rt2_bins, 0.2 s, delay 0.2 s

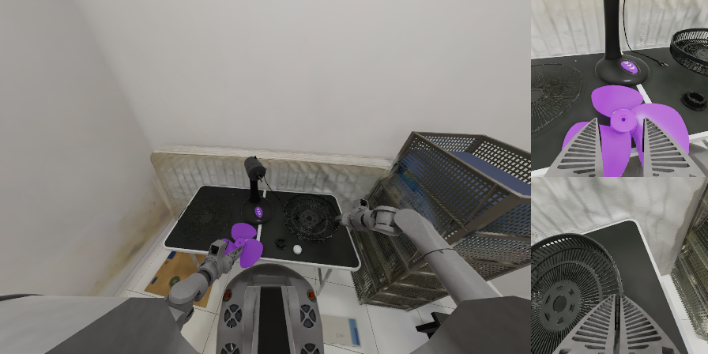R 390 -370 112, 57 4 -82, -27 -94 -23, 4. L 263 177 84, 77 -23 -60, -29 -96 -1, 69. Base. Camera -108 24 811, 78 0 -62, 0 -100 0

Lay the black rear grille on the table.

0 127 117 117 129 132 109 255 128 128 128 128 128 128 107 128 128 128
